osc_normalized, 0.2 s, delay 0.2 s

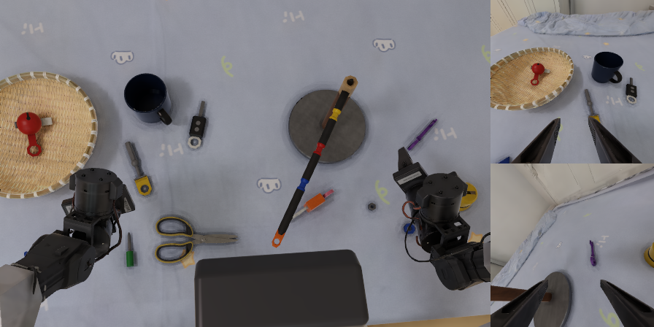R 350 -304 129, 78 -12 -61, -55 -60 -59, 71. L 347 285 141, 58 15 -80, 19 -98 -4, 37. Camera 168 32 1002, 23 -2 -97, -8 -100 0

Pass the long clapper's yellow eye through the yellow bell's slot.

[-0.061, -0.107, -0.055, -0.107, 0.094, -0.039, -0.51, 0.146, -0.036, -0.108, 0.023, 0.051, 0.051, 0.24]
